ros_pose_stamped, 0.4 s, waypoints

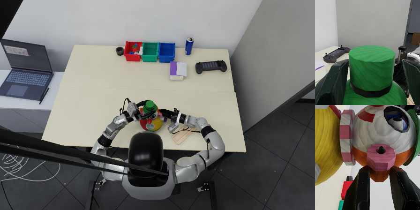R 312 -42 178, 32 95 -1, 0 1 100, 20. L 311 10 245, 45 -88 13, -89 -45 1, 57. Camera -110 -47 1058, 47 3 -88, 2 -100 -2
right_pose: {position: {x: 0.3115, y: -0.0415, z: 0.1781}, orientation: {x: 0.117, y: 0.700, z: 0.695, w: 0.115}}
right_gripper: {position: 0.0197}
left_pose: {position: {x: 0.3108, y: 0.0096, z: 0.2450}, orientation: {x: 0.565, y: -0.343, z: 0.638, w: 0.395}}
left_gripper: {position: 0.0572}

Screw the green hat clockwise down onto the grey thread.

right_pose: {position: {x: 0.3115, y: -0.0414, z: 0.1781}, orientation: {x: 0.116, y: 0.699, z: 0.696, w: 0.115}}
right_gripper: {position: 0.0000}
left_pose: {position: {x: 0.3117, y: 0.0128, z: 0.2516}, orientation: {x: 0.611, y: -0.240, z: 0.700, w: 0.281}}
left_gripper: {position: 0.0566}
